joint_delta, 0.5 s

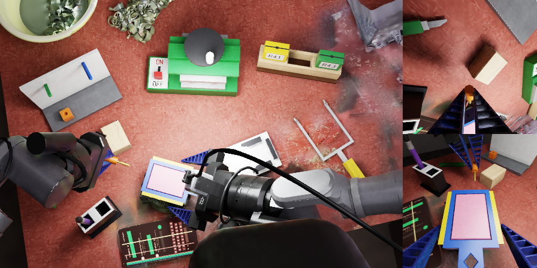R joints -50 -45 90 -109 14 22 -25, 280 67 51, 31 78 -54, 92 -38 -1, 102. L joints -25 62 -36 -111 62 62 -12, 351 209 62, 23 -25 -94, 83 -46 33, 15. Camera 133 36 1120, 23 -3 -97, -12 -99 0

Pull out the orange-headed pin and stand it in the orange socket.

R535327477388531435509501 L411440389425143694385485
